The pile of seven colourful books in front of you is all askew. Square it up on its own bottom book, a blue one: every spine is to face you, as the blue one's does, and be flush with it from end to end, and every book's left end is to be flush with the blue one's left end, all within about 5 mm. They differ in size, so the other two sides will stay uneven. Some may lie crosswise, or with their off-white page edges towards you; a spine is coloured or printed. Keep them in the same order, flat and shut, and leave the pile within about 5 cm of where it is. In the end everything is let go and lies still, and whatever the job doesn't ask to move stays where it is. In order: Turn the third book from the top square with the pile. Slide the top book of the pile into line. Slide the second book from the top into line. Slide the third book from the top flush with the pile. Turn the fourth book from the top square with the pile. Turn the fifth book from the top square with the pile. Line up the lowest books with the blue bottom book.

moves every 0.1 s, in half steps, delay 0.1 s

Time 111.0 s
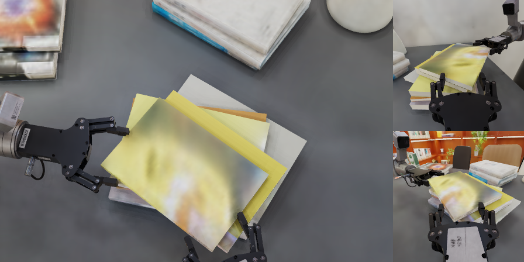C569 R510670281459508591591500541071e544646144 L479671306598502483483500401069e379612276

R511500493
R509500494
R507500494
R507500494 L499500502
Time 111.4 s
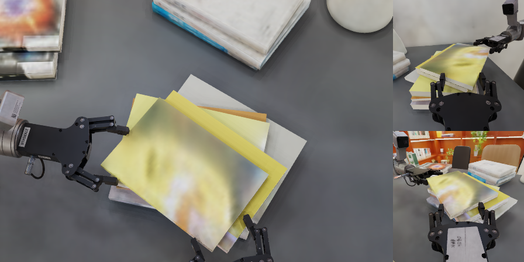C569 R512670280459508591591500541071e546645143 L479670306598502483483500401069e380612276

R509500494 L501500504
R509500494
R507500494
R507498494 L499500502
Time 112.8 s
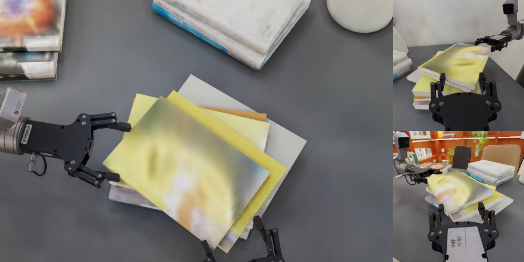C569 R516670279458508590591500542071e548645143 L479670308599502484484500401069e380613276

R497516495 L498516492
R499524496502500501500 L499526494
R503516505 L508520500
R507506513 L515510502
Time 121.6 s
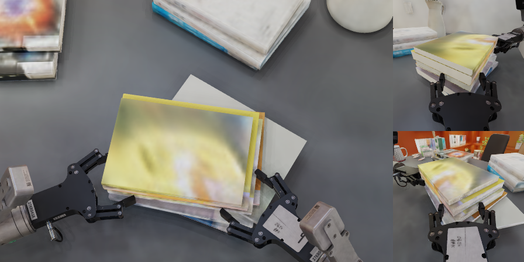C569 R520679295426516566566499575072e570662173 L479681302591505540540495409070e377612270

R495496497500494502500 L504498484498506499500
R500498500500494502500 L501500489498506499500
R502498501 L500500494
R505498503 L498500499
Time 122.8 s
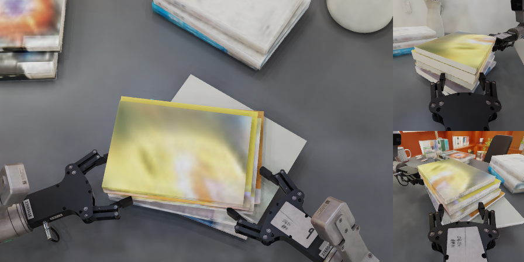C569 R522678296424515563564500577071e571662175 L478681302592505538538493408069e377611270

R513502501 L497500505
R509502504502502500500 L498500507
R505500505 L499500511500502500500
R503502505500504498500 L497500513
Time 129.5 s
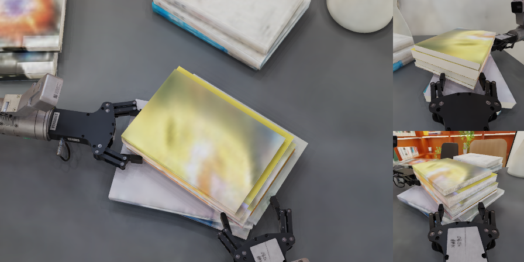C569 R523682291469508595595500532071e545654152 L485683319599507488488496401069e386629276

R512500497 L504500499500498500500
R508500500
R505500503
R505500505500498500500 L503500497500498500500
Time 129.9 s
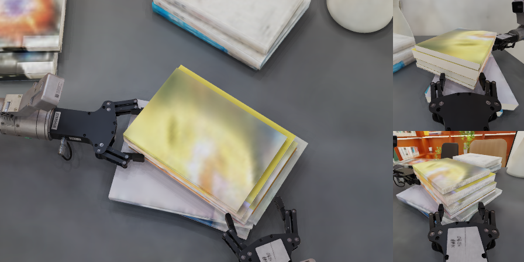C569 R525682290468508594595500532071e546654152 L486683319599507489489497401070e386629276

R507500504 L506500499
R507500504500498498500 L506502499
R505500503 L503502497
R504500501
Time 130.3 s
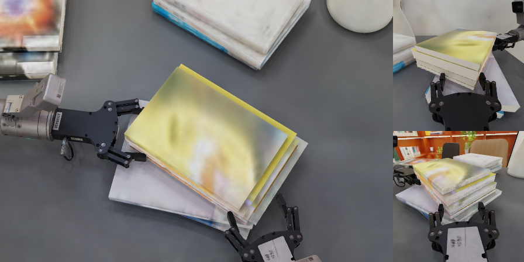C569 R526682291466508594594500534071e547655153 L487683319599507490490496401069e386629276

hold
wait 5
R501502498500492500500 L497502497505500503500
R500506494498484499500 L495504497510500508500
R501514496497482497500 L495510497506500509500
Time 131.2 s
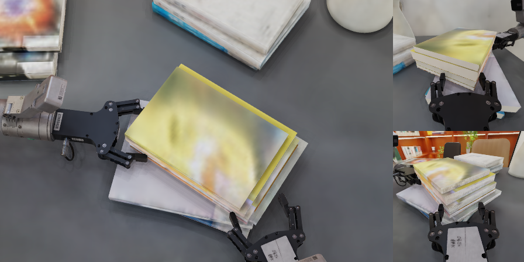C569 R526682291463509593593500537071e549655154 L487683319599509490490499400069e386628276

R500516498498482499500 L497516497502500510500
R503512505498488499500 L508514498500500506500
R510504514 L516504498
R510500516 L521500503
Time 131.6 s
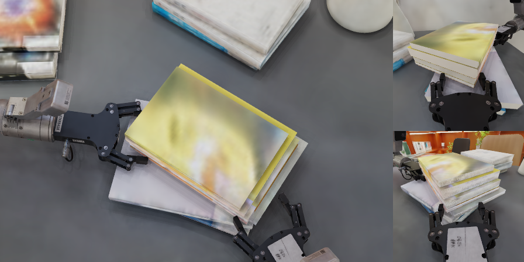C569 R528685291455511589589500545071e555657156 L487686319599514491490501400069e385627276

R510500516 L524498504
R500500506 L517500510
R491500498 L510500516
R494500500 L502502508
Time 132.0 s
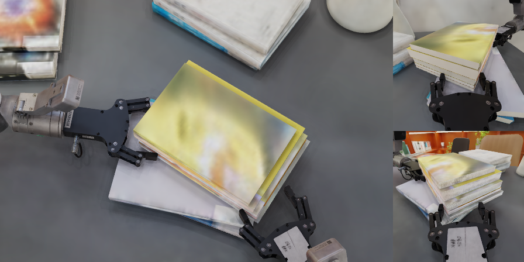C569 R530685294455511589589499545071e556658158 L491685321599514490490501401070e387629277

R499500504 L498500500
R502498510 L497502495
R507498511 L496502491
R500498506 L500504490
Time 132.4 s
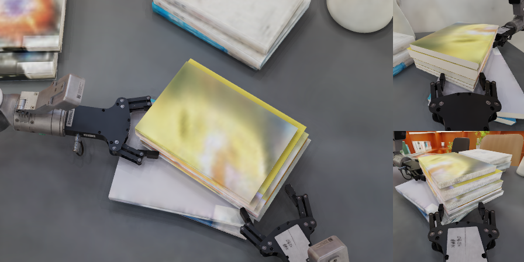C569 R530685295455511588589500546071e557658159 L491685321599513491490501400069e387630277

R490500500 L503504489
R483500498 L505502488
R481500497 L507502486
R472496495 L505502478
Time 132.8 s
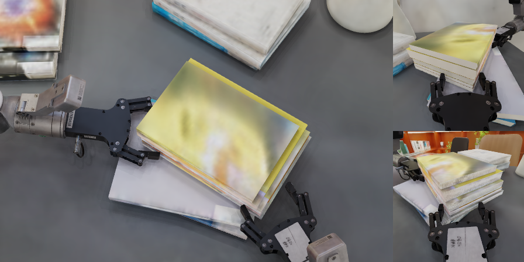C569 R530685295455512589589499545071e556659160 L492685321599514492491501400069e386629277

R466494494 L505500472
R468496489501496504500 L499502465498500500500
R468496487501492504500 L495502456
R467496485500488502500 L495502456498500500500
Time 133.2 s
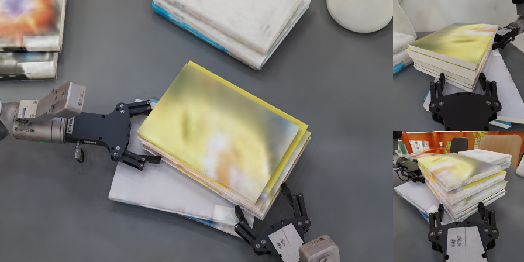C569 R528685295456511589590499544072e555658159 L491685319599514494494502400070e385627276

R467496485500484502500 L496502458498498499500
R467496485500482502500 L495502454498496499500
R469496485500482502500 L493502448498494499500
R472496486500486502500 L497502455
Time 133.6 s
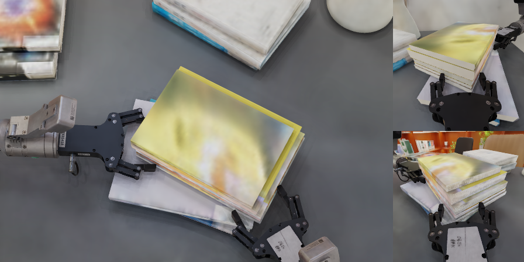C569 R527685293451512586587499549072e557658159 L489685316599514502502502400070e382623274

R472496486500484502500 L497502453496500499500
R471496485501482504500 L496502450496496501500
R471496485500482502500 L495502448496498501500
R472496486500482502500 L495502446498498499500e490484486
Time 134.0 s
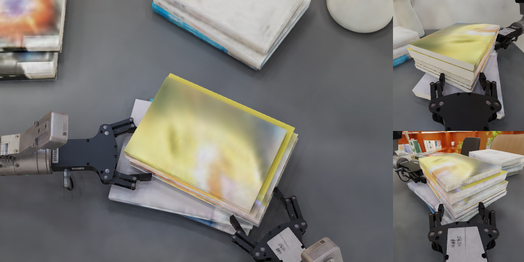C569 R526685292445512583583499555072e560658160 L487685312599515509508502400070e379618272

R469496485500480502500 L495502446498496499500e490484486
R469496483500480502500 L494502444496494499500
R471496485500486502500 L499502453
R469496485500484502500 L499502453496500499500
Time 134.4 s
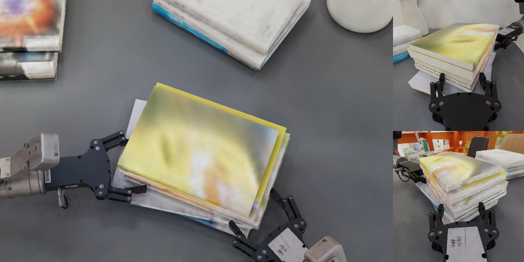C569 R525685291439512578579499562072e564658162 L484685307598514516516503401070e378614270

R467496484501480504500 L496502451498496499500
R467496482501480504500 L493502446496494499500
R465496482500480502500 L495502446496494499500
R465496482500478502500 L495502446498494499500
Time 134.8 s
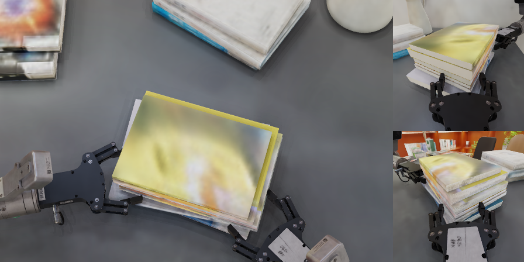C569 R524685290433512573574499568072e566659164 L482685303596514524524503403070e377612270

R467496484500480502500 L496502451496496499500
R467496482500482502500 L498500451496498499500
R464496480501480504500 L498500451498496500500
R465496482501480504500 L499500453496496499500
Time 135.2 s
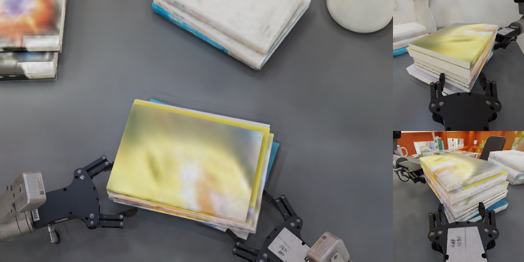C569 R522685289427512567568498573072e569659167 L480685298594513532532503405070e376610269

R467496482500482502500 L499500457496498499500
R467496482499484502500 L500500461498500499500
R467496482499486504500 L503500464498500499500
R477498489501488504500 L501502479
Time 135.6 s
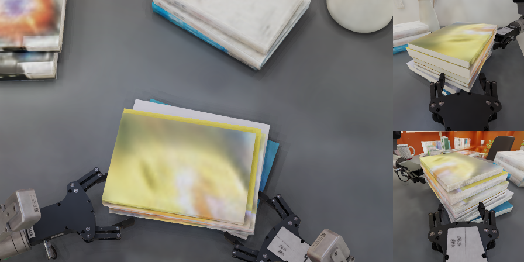C569 R521684288423512563563499578072e571660169 L478685295592513537537503407070e376610269

R486498495501490504500 L498502490
R492500500500492502500 L495502497
R497500503 L493504504
R501500504 L490504509
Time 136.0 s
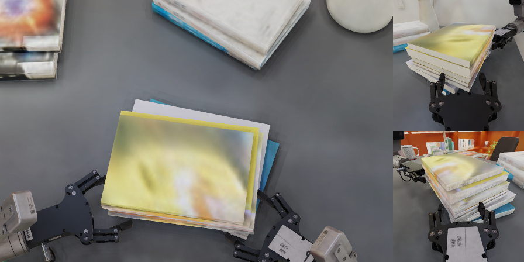C569 R521684288421511560560499580072e572660172 L478685294592513536536501407070e376609269

R505502503 L488504509
R506502500 L489502507
R502500500 L491502504
R501500498500502502500 L495502505500504502500
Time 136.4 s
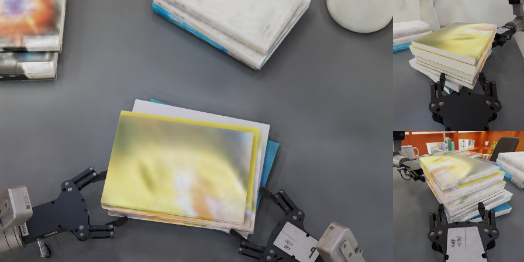C569 R523685290420511559560499580071e572660173 L476685295592513536536501407069e376609269

R503500497 L498502509
R503502497498502500500 L497500513500504502500
R503502497498504500500 L497500511500504500500
R505500497 L497500513500504500500
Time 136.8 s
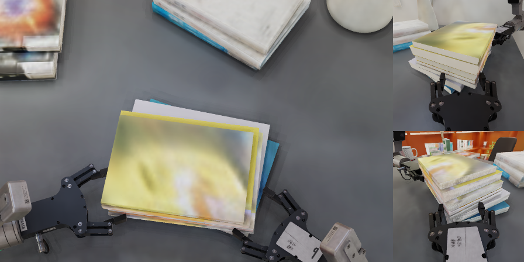C569 R524684290422511561561500579071e572660172 L476685296593514533533501406069e376608270

R503500497500502500500 L498502515
R501500498500502500500 L498500517502502501500
R498502499500502500500 L499500519
R496502499500502500500 L497500519502502501500
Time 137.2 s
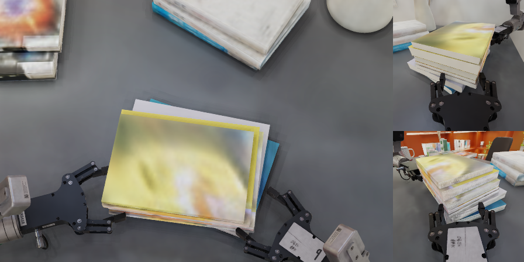C569 R526684290423511563563500577071e572660171 L476685297595513530530500405070e376608270

R494502500 L497502519
R494500501500502500500 L497502521
R494500501500504500500 L497502521500500502500
R494500501 L499502519
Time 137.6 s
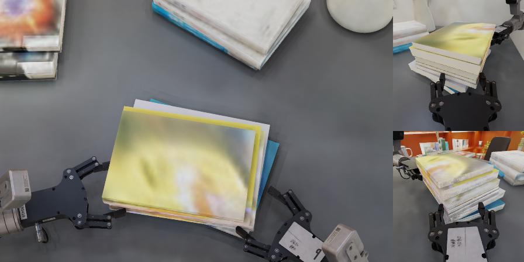C569 R526685290425511565565499576071e571660171 L476685299595513528528500404070e376608270

R496500499 L498500515
R496500499 L497500513
R496500499 L497502511
R495500497 L497502511
R495500497 L497500511
R496500499 L497500511
L497502511
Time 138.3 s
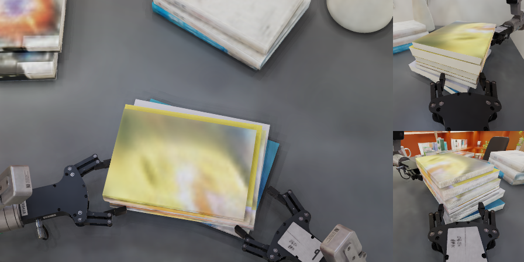C569 R525685290425511565566499575071e571660170 L476685299595514527527500404070e376608270

L497502511
L496500509
L498502509
L498502509
R489500499 L494502508
R479500499 L492502508
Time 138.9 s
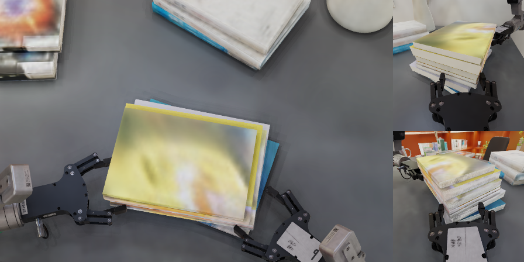C569 R525685290425511565565499576071e571660170 L476685300595514527528501404070e376608270

R475500498 L491502506
R477500498 L491502504
R483500498 L491502504
R483500498 L492502502
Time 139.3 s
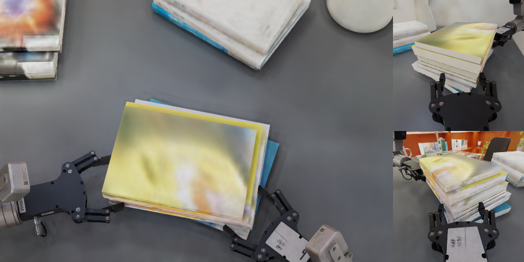C569 R521684291425511565566499575071e569661170 L475685301595514528528501404070e376608270

R481500497 L494502500
R478500495 L493502498
R489502497 L496502499
R498502499 L498504500
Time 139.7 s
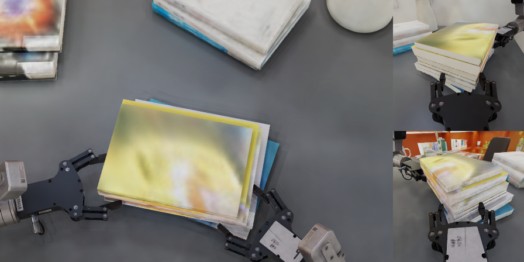C569 R519684291426511566566499575071e568661170 L474685302595514529529501404069e376607270

R504502499 L500502502
R506502500 L500502502
R509502502 L501500504
R511502503 L501500504
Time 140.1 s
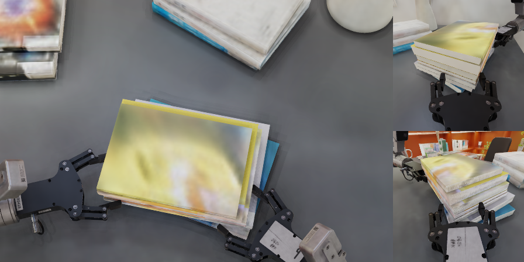C569 R519684291425511565565499576071e568661170 L474686302595514528528501404069e376607270

R511502503 L501500506
R511502503 L500500508
R513502503 L500500510
R513504503 L500500510
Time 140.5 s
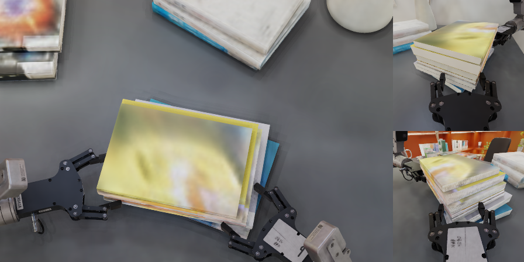C569 R521684291425511565565499576071e569661171 L474686302595514527528501404070e376607270

R513504503 L500500510
R511502501 L500500510
R511502503 L500500510
R511502503 L500500510
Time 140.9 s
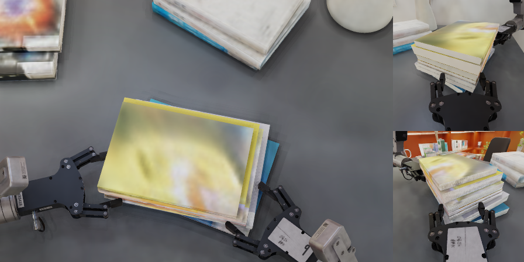C569 R522684292425511565565500576071e569661172 L474686303595514527528501404070e376608270

R511502503 L500500508
R509504502 L500500506
R506504500 L500500506
R506504500 L500500506
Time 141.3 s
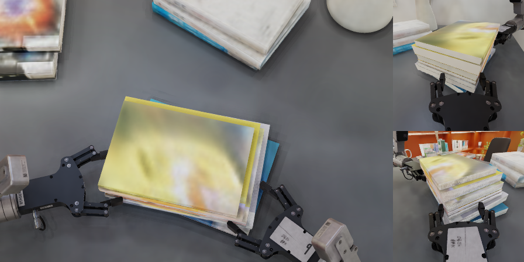C569 R523684292424511565565499576071e570661172 L475686303595514528528501404070e376608270

R506502500 L499500504
R506502500 L499500504
R504502501 L499500504
R504502501
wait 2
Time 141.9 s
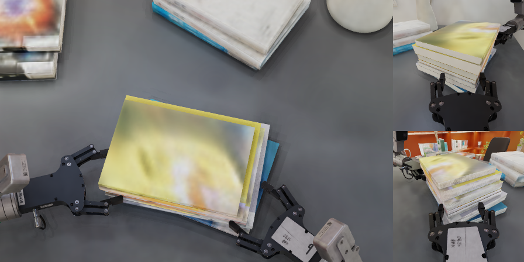C569 R523684292425511565565499576071e570661172 L475686304595514528528501404070e376608270

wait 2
R501500496497500497500 L503500495497500505500
R502500491494500493500 L507500488494500508500
R498504492491500490500 L507506486490500511500
R494510493489500488500 L503514487489500513500
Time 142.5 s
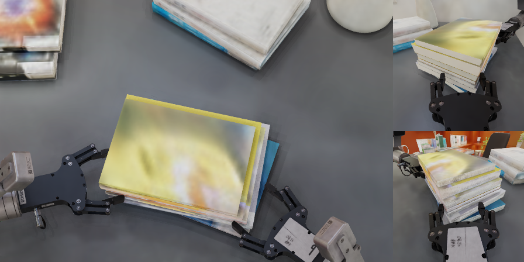C569 R525685292426516565566500575071e571660171 L475686304594519529529500404070e376606271

R493514496491498490500 L501520487489500513500
R493518496493498489500 L501526487489500513500
R495516497496498493500 L497532488491502513500
R493512498 L493536487494502510500
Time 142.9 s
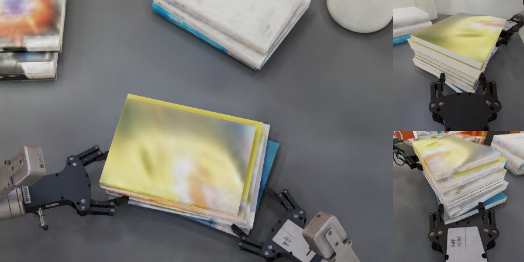C569 R525689291428527564566499575071e573659171 L476687304593525529531496405070e377603272

R500500500500500500500 L500500500500500500500
R500500500 L500500500
L501498496
R495502497 L500494494
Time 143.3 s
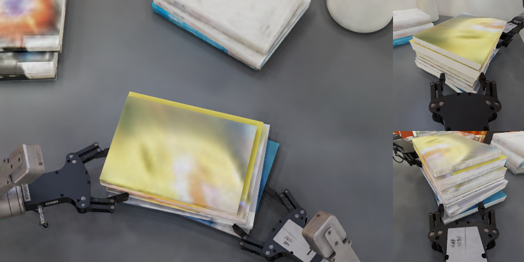C569 R525690292429527564567499575071e573659171 L476686305592524529531497405070e377603272

R493498498 L500494494
R493498498 L502496493
R495498497 L502498491
R496498499 L502498491
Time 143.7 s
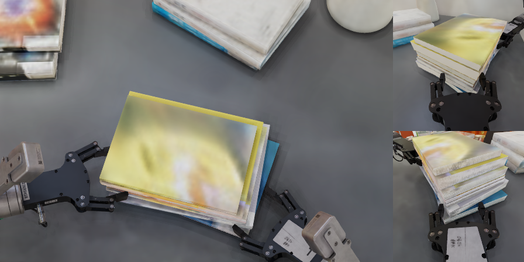C569 R525690291428527564567499575071e573659171 L476686305592525530531497405070e377602273

L502498491
L500500494
L500502494
L499502494
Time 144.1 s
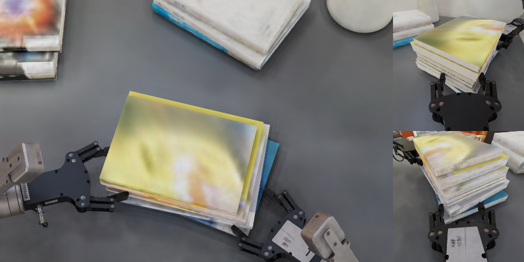C569 R525690291428527564566499575071e573659171 L476685305592524530531497405069e377602273

L499502496
hold
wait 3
R498498490 L493500489
R498494482 L488498478
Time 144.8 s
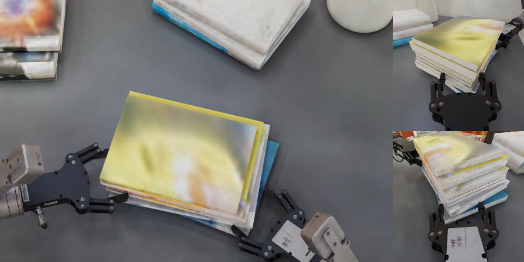C569 R525690291428527564566499575071e573659171 L476685304593524529531497405069e377601273

R500498484 L492500484
R500496494502502501500 L496498493500502498500
R496490499506502507500 L497496497503504495500
R494484500509502510500 L495498497506506492500
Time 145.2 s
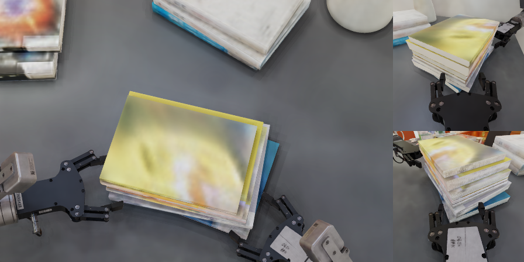C569 R524688289428525565566498575071e572658168 L475685301593523528529497404069e377601273

R492486500509502512500 L495498497506506490500
R492488502507504513500 L496500499506506492500
R492488502507504511500 L496498501506506492500
R495492503504502507500 L502496508504504493500
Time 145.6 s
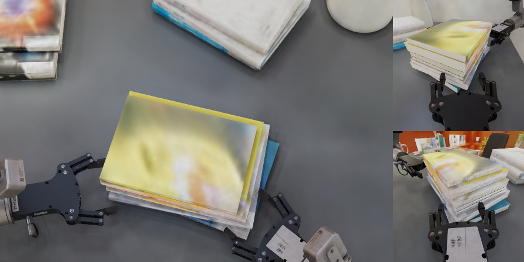C569 R522684289427514567567498574071e569659168 L473685299596517524524499403069e377604272

R497498505501502506500 L507498513
R498500507 L511496518
R496502509 L513498519
R498504509 L513498519
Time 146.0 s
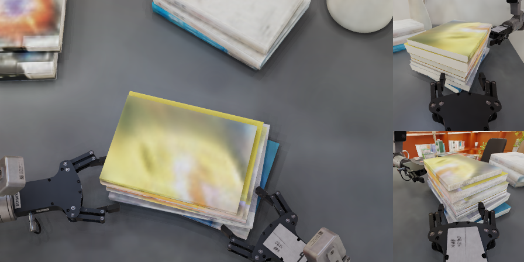C569 R520683290427510568568500573071e568660168 L474685301596515523523499403069e376606271

R500504506 L510496516
R498504507 L509496512
R494504508 L510496508
R494504508 L511496503
